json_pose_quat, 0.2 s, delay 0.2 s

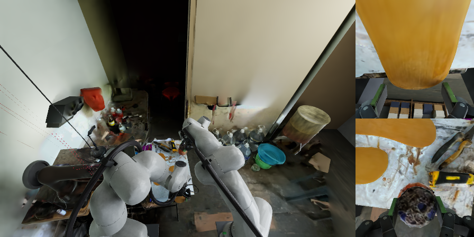R 583 -18 117, -14 50 -85, 96 27 0, 59. L 204 27 19, -33 4 -94, 4 -100 -6, 86. Camera -114 42 1160, 71 -2 -71, -3 -100 -1
{"right": {"position": [0.583, -0.018, 0.117], "rotation": [0.216, -0.581, -0.768, -0.164], "gripper": 0.059}, "left": {"position": [0.204, 0.027, 0.019], "rotation": [0.026, -0.985, -0.025, 0.169], "gripper": 0.086}}

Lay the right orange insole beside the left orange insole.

{"right": {"gripper": 0.020}, "left": {"position": [0.203, 0.020, 0.008], "rotation": [0.026, -0.984, -0.029, 0.176]}}
